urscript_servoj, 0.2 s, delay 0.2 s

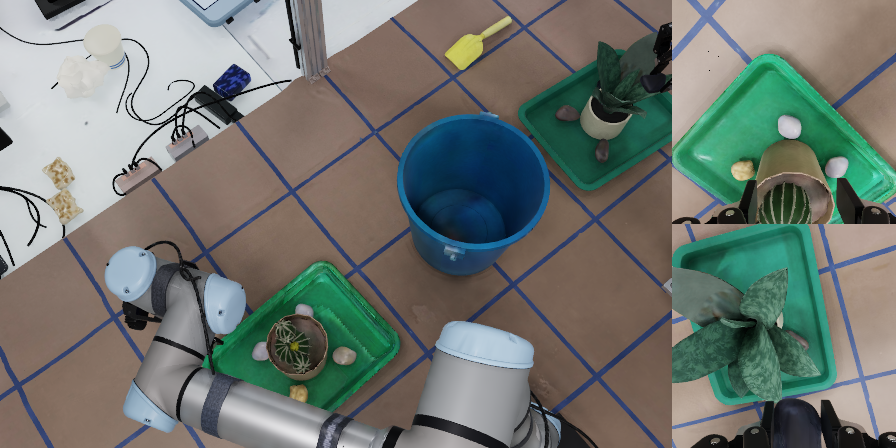R joints 64 -110 111 -96 -84 82, 408 -392 308, 10 6 -99, -95 30 -8, 36. L joints -58 -109 -81 -92 86 -17, 560 545 233, -13 -16 -98, 75 -66 0, 57. Camera 158 520 1454, 32 -20 -93, -61 -79 -4
servoj([1.1165, -1.9139, 1.9323, -1.6780, -1.4650, 1.4287]) # right
rq_move(152) # right
servoj([-1.0161, -1.8944, -1.4112, -1.6038, 1.4997, -0.2885]) # left
rq_move(89) # left

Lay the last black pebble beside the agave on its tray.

servoj([0.9862, -1.9538, 1.9769, -1.6714, -1.4213, 1.3784]) # right
rq_move(255) # right
